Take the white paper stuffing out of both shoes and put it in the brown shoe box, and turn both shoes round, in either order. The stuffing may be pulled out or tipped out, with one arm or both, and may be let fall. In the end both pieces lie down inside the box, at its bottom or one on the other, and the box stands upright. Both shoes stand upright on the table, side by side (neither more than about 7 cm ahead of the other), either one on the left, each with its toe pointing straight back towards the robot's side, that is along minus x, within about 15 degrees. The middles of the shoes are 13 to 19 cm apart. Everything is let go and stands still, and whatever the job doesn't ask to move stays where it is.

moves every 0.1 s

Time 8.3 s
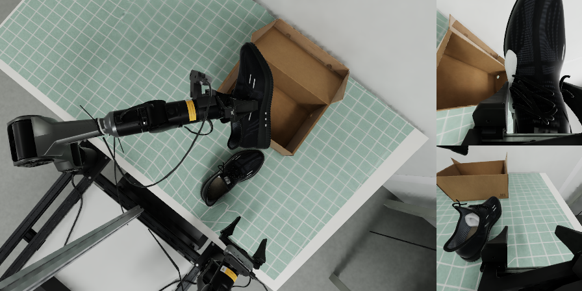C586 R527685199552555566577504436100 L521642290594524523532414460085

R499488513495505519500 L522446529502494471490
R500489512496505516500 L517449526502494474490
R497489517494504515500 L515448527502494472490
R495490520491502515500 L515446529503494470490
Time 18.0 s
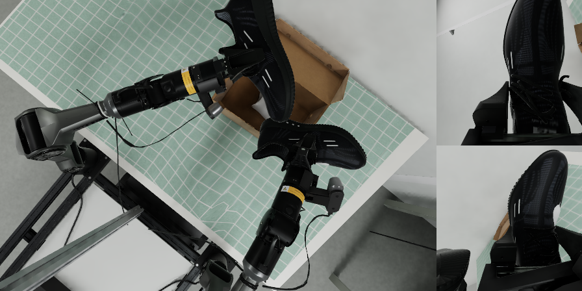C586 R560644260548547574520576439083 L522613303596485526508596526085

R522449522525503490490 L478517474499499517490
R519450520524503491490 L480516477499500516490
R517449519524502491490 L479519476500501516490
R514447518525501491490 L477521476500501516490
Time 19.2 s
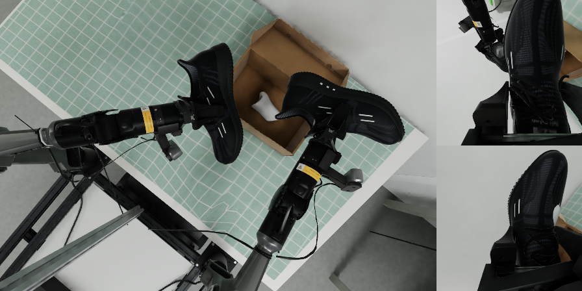C586 R571627277553501585528594481083 L498631281592532522462588529085

R496452506521498492490 L483522482501503512490
R494452504521497492490 L482524483501503512490
R493451504522497491490 L480527482502503513490
R494449505525496491490 L476532479502504516490
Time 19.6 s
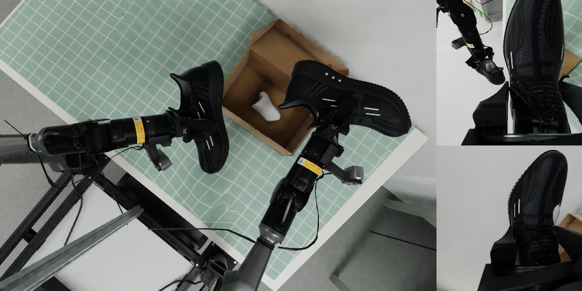C586 R571622281551488585531595495083 L491639275588544519452582531085

R493453502521497492490 L483525485502503512490
R492454500521497492490 L482526487502503513490
R490453500522496491490 L480528485503503514490
R489451500525495491490 L476533483504504516490
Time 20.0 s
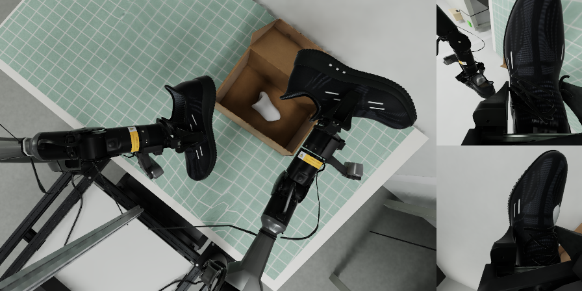C586 R571618284548474584534593509083 L484646270581555517442574535085

R488451498526495491490 L474537483504504518490
R486452497527495490490 L473539485504504519490
R486454495526495490490 L475537487505504518490
R485455492527495490490 L475538488506504518490
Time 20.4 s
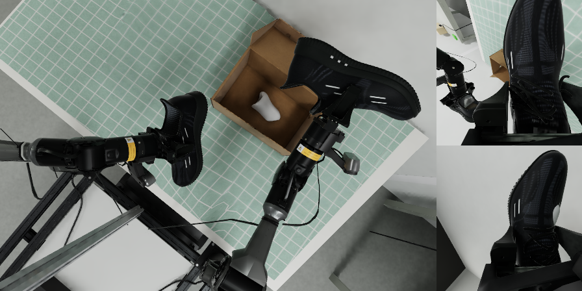C586 R569614287542456579539588528083 L476657265571568516432561541085

R485456489526495491490 L477536490506504518490
R485458488524495491490 L479533492506503517490
R487461487520496492490 L484525495505502513490
R487464486518497493490 L487523497505502512490
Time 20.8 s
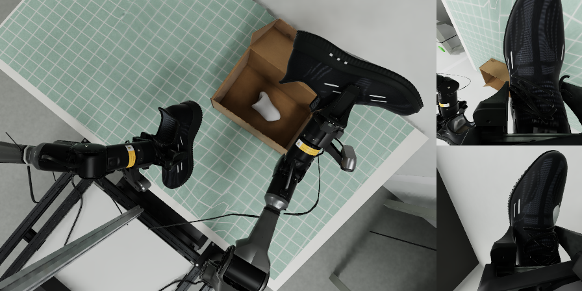C586 R567610288537443573541581542083 L470665262562577517427549547085

R487466485517497493490 L489523499504502511490
R487468485517497494490 L489523499504501511490
R488469485516498494490 L490522499504501511490
R489470485515498494490 L491521499504501510490
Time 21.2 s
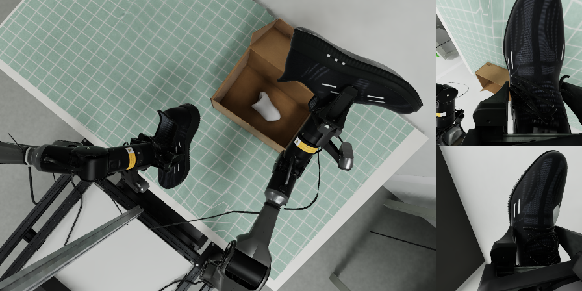C586 R566608288533436569543576550083 L467668261558580517425544549085

R489470485514498495490 L492520500504501510490
R490470484513498495490 L492520500504501510490
R490471484513498495490 L492520501504501510490
R491471484513499495490 L492520501504501509490
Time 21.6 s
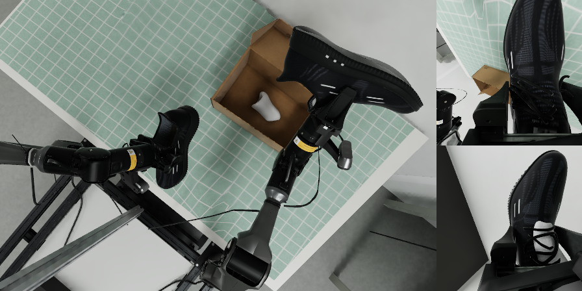C586 R565607288531432566543572554083 L466671260555582518423540550085

R491473485512499496490 L494517501504501508490
R492474486510499496490 L495514501504501507490
R492475486509499497490 L496512502503500506490
R493475485509500497490 L496512502503500506490
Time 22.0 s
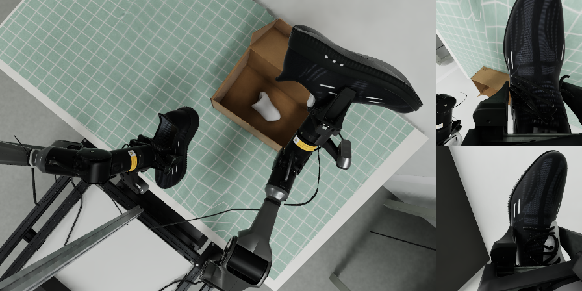C586 R564607288530431565543571556083 L465672260554582518423538552085

R493475485509500497490 L496512502503500506490
R493475486509500496490 L496512502503500506490
R493475486509500496490 L496512502503500506490
R493475485509500496490 L496512502502500506490
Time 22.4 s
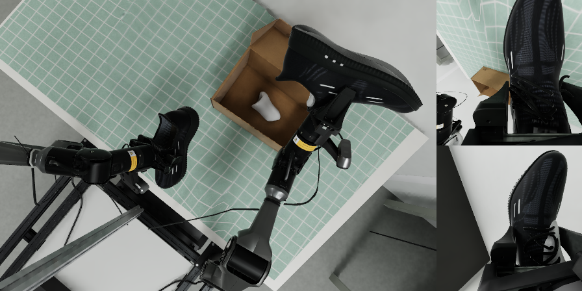C586 R564607288530430565543571556083 L465672260553583518423538552085

R493475485509500496490 L496512502502500506490
R493475485509500496490 L496510502502500505490
R493475485508500496490 L497508502502499504490
R494475486508500497490 L497507502501499504490
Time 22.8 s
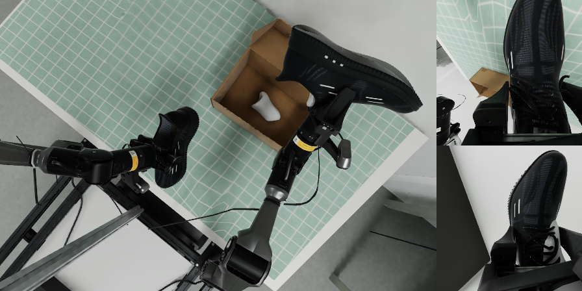C586 R564607288530430565543571556083 L465673260552583519423536552085

R494476486508500497490 L497507502502500504490
R494475485508500497490 L497507502501500504490
R494475486508500496490 L497507501501499504490
R494475486508500496490 L497507501501499504490
R494475486508500497490 L497507501501499504490
R494476485508500497490 L498507501501499504490
